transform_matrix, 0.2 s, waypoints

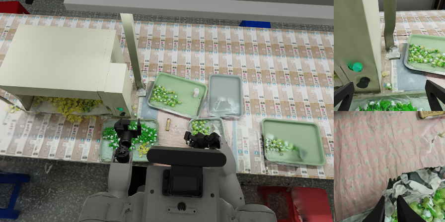R 377 -86 81, 12 49 -86, 97 -25 -1, 14. L 453 252 194, 95 0 -31, 0 -100 -2, 89. Camera 40 46 1297, 40 1 -92, 7 -100 2
right matrix: 0.216 0.969 0.119 0.377 0.836 -0.246 0.491 -0.086 0.505 -0.007 -0.863 0.081; gripper: 0.014
left matrix: 0.312 -0.002 0.950 0.453 -0.016 -1.000 0.003 0.252 0.950 -0.016 -0.312 0.194; gripper: 0.089

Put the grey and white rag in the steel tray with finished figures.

right matrix: 0.260 0.955 0.146 0.363 0.823 -0.298 0.484 -0.198 0.506 -0.005 -0.863 0.080; gripper: 0.000
